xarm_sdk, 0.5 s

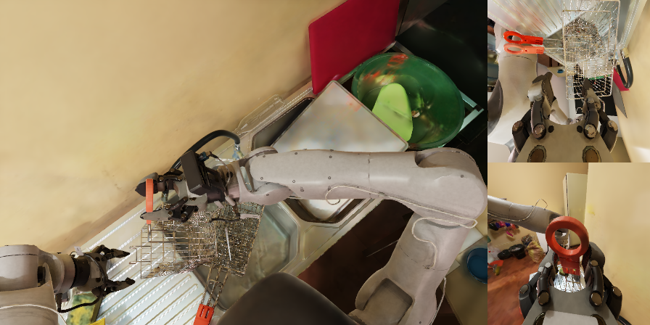R 439 28 675, 38 91 18, 93 -37 -5, 49. L 429 151 441, -21 -51 -83, 88 -47 7, 52. Camera 169 12 1305, 31 -25 -91, -63 -78 0
right.set_servo_cartesian([438.7, 28.2, 674.7, -14.9, -79.5, -97.3])
right.set_gripper_position(343)
left.set_servo_cartesian([429.4, 150.7, 441.4, 175.3, 33.5, 59.2])
left.set_gripper_position(370)

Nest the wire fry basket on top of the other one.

right.set_servo_cartesian([446.3, 37.7, 670.5, -12.0, -79.0, -99.6])
right.set_gripper_position(76)
left.set_servo_cartesian([429.8, 154.1, 444.4, 176.5, 33.6, 61.2])
left.set_gripper_position(383)
